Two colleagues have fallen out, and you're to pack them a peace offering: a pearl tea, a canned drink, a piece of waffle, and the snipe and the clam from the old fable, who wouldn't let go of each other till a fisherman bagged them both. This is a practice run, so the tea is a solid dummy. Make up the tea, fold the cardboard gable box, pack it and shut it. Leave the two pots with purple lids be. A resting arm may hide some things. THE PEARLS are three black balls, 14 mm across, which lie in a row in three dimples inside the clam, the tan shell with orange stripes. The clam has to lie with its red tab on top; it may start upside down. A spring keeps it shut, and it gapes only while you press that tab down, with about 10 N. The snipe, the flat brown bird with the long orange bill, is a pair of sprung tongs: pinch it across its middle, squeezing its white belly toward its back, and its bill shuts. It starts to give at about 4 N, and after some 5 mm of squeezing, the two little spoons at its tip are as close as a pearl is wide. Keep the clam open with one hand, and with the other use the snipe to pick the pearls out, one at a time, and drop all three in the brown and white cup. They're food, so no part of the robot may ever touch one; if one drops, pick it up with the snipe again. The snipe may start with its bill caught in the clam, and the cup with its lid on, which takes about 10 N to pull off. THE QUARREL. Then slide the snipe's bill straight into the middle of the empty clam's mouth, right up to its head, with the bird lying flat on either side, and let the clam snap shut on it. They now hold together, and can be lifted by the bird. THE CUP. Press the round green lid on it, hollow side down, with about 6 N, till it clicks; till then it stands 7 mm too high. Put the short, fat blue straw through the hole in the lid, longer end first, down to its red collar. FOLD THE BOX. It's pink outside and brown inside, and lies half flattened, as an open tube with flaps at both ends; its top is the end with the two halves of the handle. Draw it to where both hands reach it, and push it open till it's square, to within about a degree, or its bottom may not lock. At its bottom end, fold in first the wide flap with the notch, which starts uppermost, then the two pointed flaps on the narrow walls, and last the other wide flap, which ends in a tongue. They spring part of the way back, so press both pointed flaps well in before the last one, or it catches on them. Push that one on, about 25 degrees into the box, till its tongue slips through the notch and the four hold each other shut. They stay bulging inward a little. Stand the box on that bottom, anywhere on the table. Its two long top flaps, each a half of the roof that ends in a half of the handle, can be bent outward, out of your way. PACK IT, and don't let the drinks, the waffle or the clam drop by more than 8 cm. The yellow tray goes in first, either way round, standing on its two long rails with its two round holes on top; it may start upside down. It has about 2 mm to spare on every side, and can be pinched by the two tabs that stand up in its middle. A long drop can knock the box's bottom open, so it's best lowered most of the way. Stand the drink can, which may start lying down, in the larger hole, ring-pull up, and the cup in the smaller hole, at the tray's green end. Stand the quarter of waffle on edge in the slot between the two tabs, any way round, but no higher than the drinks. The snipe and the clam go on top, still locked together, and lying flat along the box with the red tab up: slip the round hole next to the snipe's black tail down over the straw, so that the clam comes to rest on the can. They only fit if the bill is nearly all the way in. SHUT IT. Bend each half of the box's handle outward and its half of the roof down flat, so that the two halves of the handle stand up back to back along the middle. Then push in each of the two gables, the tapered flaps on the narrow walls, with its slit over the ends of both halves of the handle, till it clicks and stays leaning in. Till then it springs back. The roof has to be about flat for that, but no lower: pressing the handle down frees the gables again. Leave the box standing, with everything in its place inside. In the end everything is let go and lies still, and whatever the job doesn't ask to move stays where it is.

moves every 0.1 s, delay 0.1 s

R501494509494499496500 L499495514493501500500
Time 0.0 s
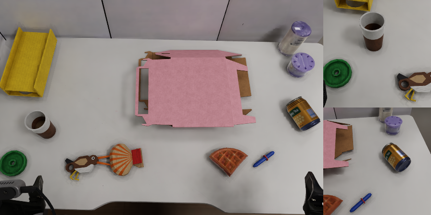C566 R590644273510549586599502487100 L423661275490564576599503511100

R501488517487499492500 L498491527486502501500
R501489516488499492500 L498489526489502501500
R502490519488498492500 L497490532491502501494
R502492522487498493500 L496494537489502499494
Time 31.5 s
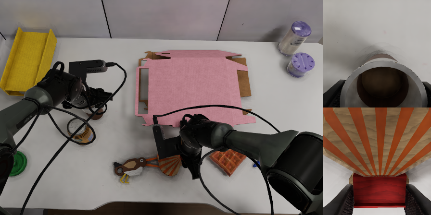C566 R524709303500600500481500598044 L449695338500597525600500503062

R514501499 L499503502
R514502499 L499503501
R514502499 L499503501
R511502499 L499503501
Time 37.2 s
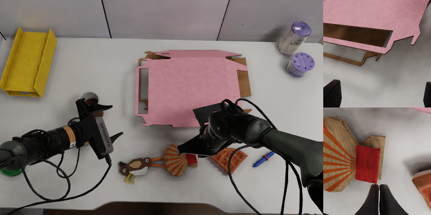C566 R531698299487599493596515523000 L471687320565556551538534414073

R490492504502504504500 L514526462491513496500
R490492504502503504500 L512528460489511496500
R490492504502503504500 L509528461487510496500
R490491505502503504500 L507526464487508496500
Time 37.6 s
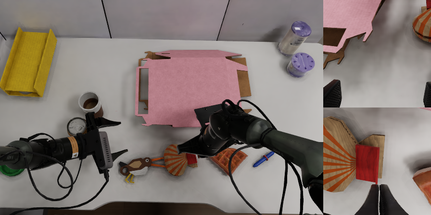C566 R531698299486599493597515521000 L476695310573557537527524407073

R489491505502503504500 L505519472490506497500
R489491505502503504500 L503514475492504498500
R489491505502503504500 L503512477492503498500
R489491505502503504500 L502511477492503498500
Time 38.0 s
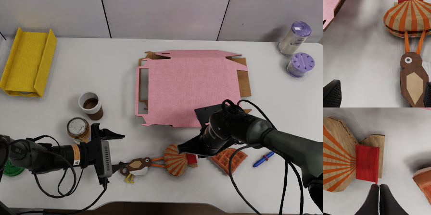C566 R531698299486599493597515520000 L478700302577558526522513403073

R490491505502502504500 L502509479493503498500
R491492505502502503500 L501508480494503498500
R491493505501502503500 L501507482494503498500
R491493505501502503500 L501506483495502499500
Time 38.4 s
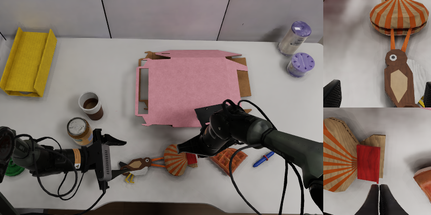C566 R531697299486599493597515519000 L478702299579558521520507402073

R491493505502502503500 L501506484495502499500
R491494505502502503500 L501506484495502499500
R491494505502501503500 L500505486496502499500
R492494505501501503500 L500503488497501499500
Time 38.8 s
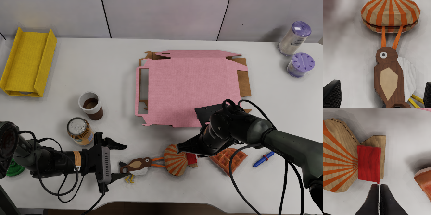C566 R531697299486599494597515519000 L479704296580557517519503402073

R492494504501501503500 L500502490
R492494504501502503500 L500502491
R491494504502501503500 L499502492
R492494504502501503500 L499502492
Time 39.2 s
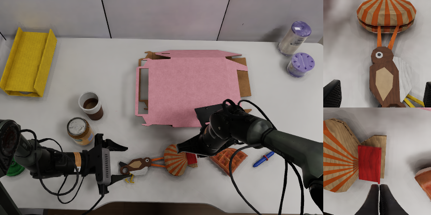C566 R531697299485599493597516519000 L479704295581557516518502402073

R492494504502501503500 L499501492
R492494504501501503500 L499502492
R492494504501501503500 L499502492
R492494504502501503500 L499501493
R492494504502501502500 L499501493
R492494504502501502500 L499501493
R493494505502501502500 L499502493
R493494505502501503500 L499501493
R493494505502501503500 L499501494
R493494505502501503500 L499501495
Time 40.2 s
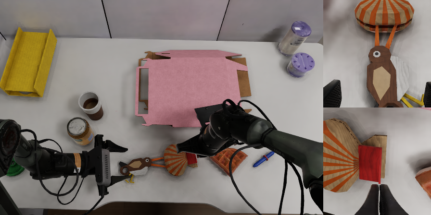C566 R531697299485599493597516518000 L479704294581557516518502402073

R492494504502501502500 L499501495
R492494504 L499501495
R493494505502501503500 L500501495
R493494505502501503500 L500501495
R493494505502501503500 L500501495
R492494504 L499501495
R492494504 L499501495
R492494504 L500501496
R493494505 L500501497
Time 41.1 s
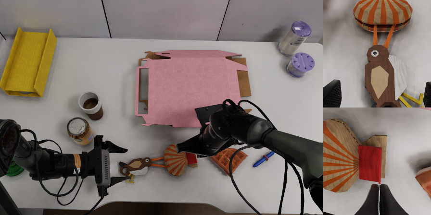C566 R531697299485599493597516518000 L479704294581557515518501402073

R493494505 L500501497
R493495505 L500501498
R493495504 L500501498
R493495504 L499501498
R494495504 L499501498
R494495504 L500501498
R494496504 L500501498
R494496504 L500501497
R494496504 L500501498
R494496504 L500501498
R494496504 L500501498
R493501504 L508506499
R494505504 L516511500
R495507503 L519513502
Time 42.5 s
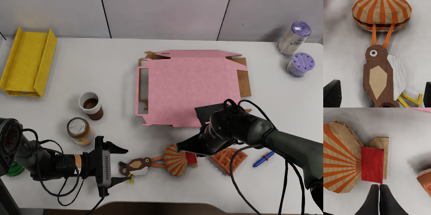C566 R530697300483598495597517518000 L480705293581557515518500402073

R497510501 L518512504
R499511498 L515509506
R500510497 L511505506
R500510497 L509504505
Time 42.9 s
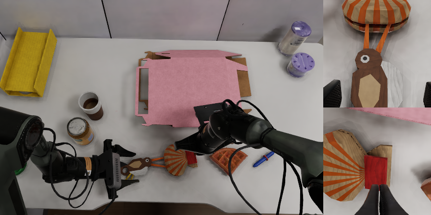C566 R529698301482598497597518517000 L485710292580558514518499402073

R500511497 L509504505
R500513497 L509504504
R500514497 L509504505
R500513497 L509504505
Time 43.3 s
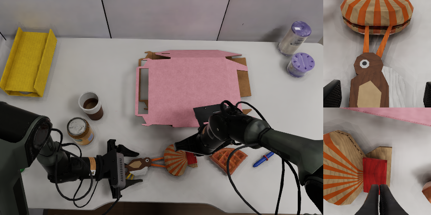C566 R529700301482598497597518517000 L487711293580558514518499402073

R500512497 L509504505
R500509497 L506502504
R500507497 L504501503
R500506496 L503500503
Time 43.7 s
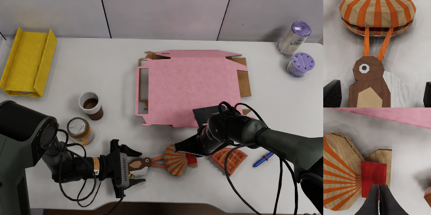C566 R529702301482598497597518517000 L489712293580558514518499402073

R501505496 L503500503
R501505496 L503499503
R501505496 L502499503
R500505496 L502499503
R500505497 L502499503
R500504497 L502499503
R500503498 L502499503
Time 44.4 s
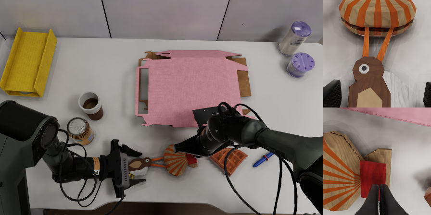C566 R529703301482598496597518517000 L489712293580558514518499402073

R500503498 L502499503
R500503498 L502499502
R500503498 L501500502
R500503498 L501500501
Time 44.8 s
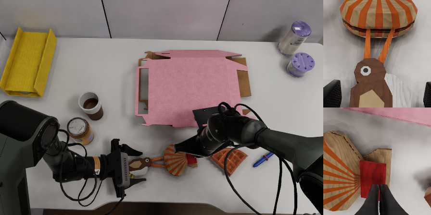C566 R529703301482598496597518517000 L489712294580558515518500402073

R500502498
R500501498
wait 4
R500507500
R500514501500501500500
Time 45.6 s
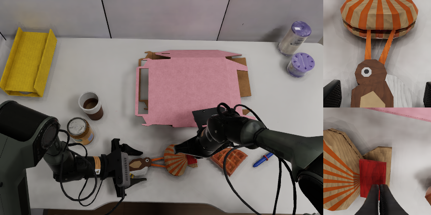C566 R529704300483598496597518518000 L490712294580558515518500402073

R501516501
R502515501
R503513502
R504516502
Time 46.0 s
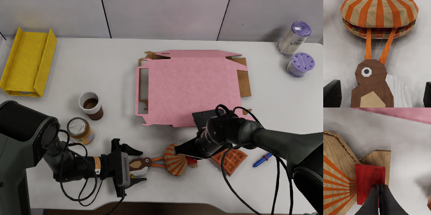C566 R529707300482598496597518517000 L490712294580558515518500402073

R504517502
R503518502
R502514501
R502510501
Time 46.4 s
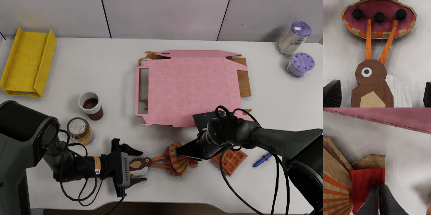C566 R530710300482598495597519518000 L490712294580558515518500402073

R502508501
R502508501
R502508501
R502508501
R502508501 L500500500500500500474
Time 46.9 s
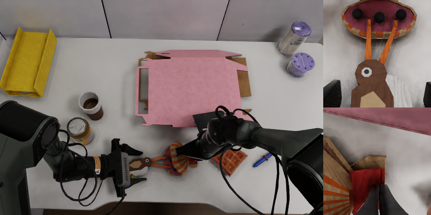C566 R530710300482598495597519518000 L490712294580558515518500402073

R502508501 L500500500500500500474
R502508501 L500500500500500500486
R502508501
R502508501
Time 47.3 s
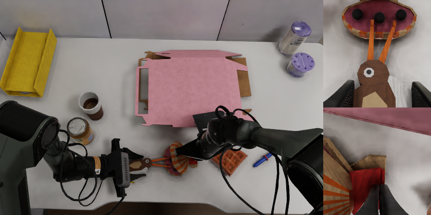C566 R530710300482598495597519518000 L490712294580557515518500402049

R502508501
R502508501
R502508501
R502508501
R502508501
R502508501 L498495499499500502500
R502508501 L496491499499500504500
R502508501 L496492499499500503500
R502508501 L497492497498499506500
